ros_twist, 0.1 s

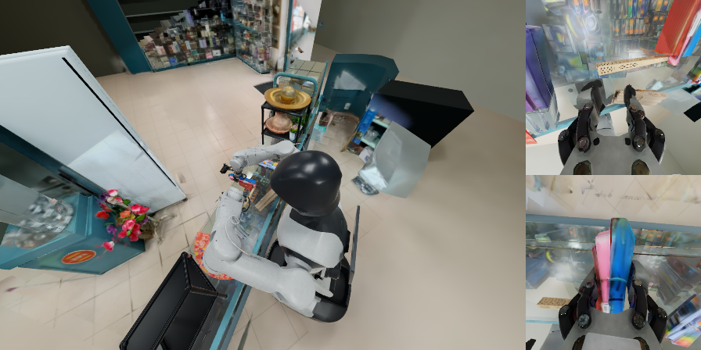R 564 -262 23, 17 2 -99, 7 -100 0, 47. L 404 -72 84, 6 -34 -94, -2 -94 34, 36. Camera 84 307 1041, 25 -54 -80, -91 -41 -1

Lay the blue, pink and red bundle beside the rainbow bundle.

right_twist: {linear: {x: -0.009, y: -0.002, z: 0.000}, angular: {x: 0.00, y: 0.00, z: 0.00}}
right_gripper: {position: 0.003}
left_twist: {linear: {x: 0.000, y: 0.000, z: 0.000}, angular: {x: 0.00, y: 0.00, z: 0.00}}
left_gripper: {position: 0.036}
